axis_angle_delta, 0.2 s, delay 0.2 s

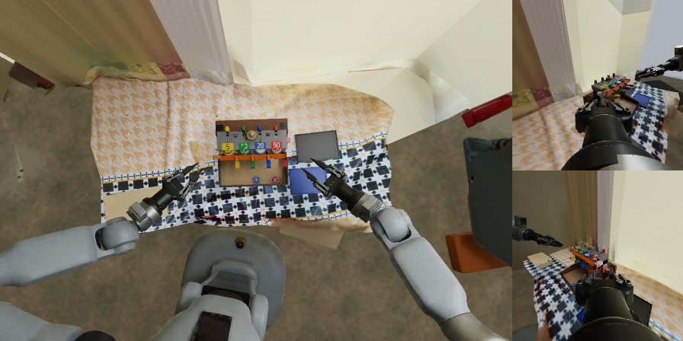R 506 -181 185, 50 80 -35, 85 -53 0, 39. L 435 157 190, 78 -52 -35, -55 -83 0, 23. Camera 364 -40 1082, 10 2 -99, 18 -98 0

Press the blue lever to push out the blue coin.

right position: 0.1 0.1 0.3; rotation: 0.47 -0.78 0.42 0.3; gripper: 4.0
left position: 0.0 0.0 0.0; gripper: 2.2
